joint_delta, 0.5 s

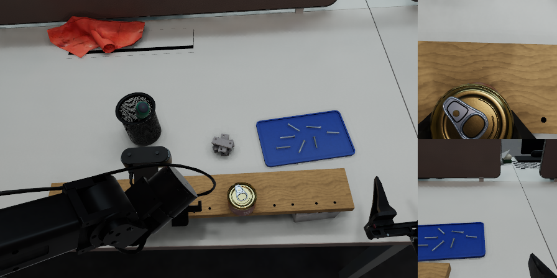R joints 0 4 2 -1 -5 1, 244 -284 156, 99 12 -7, 12 -99 -3, 88. L joints -52 76 50 -44 -28 -52, 230 134 86, 49 4 -87, 6 -100 -2, 53. Camera -3 -10 691, 53 7 -85, 3 -100 -7

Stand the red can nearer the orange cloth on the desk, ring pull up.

L497490533455499496490
